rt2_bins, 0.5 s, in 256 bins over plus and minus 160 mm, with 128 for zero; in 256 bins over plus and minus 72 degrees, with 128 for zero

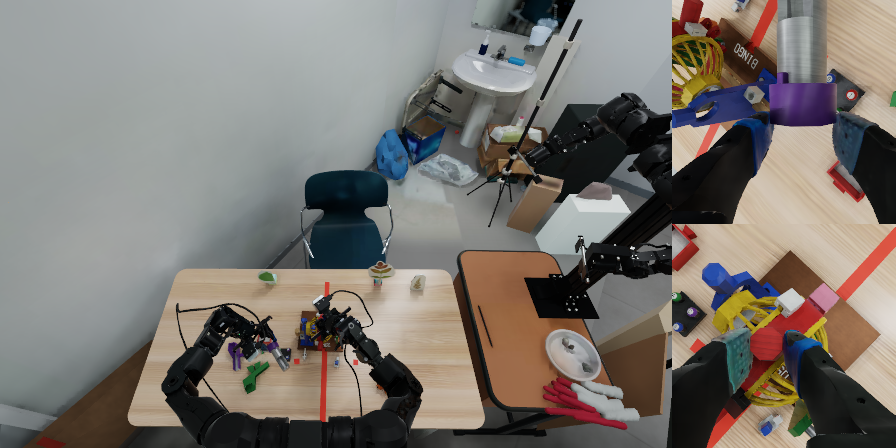R 376 -8 188, 46 46 -76, 66 -75 -5, 16. L 304 158 170, -10 -59 -80, -47 74 -49, 35. Camera -68 -62 1273, 62 0 -78, -1 -100 -1

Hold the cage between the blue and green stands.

0 134 128 128 128 128 128 255 128 128 128 128 128 128 255
